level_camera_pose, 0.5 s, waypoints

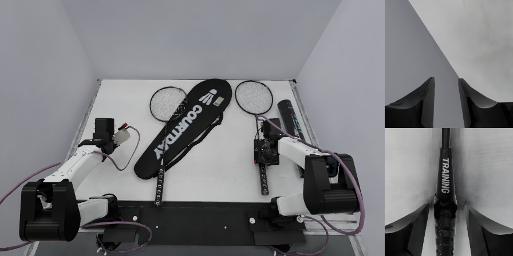R 296 838 393, 5 95 32, 100 -4 -4, 44. L -417 757 422, -48 73 50, 50 69 -53, 32. Camera 854, -1 82 57, 100 1 0
R574709348505595532600496496044 L396689356452573550550569447032

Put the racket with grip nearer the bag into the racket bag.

R570699347501594533600500497046 L393686358446565554546576454032
